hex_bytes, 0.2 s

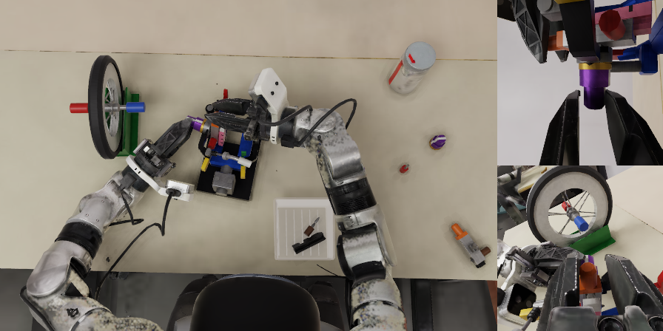R -50 806 289, -94 21 25, 32 34 88, 20. L -97 846 283, 68 -23 70, 7 97 25, 15. Camera 938, 0 97 25, 100 0 0

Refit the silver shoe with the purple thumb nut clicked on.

7FE7F87FA7D662C825C1A800800800800800800FFF
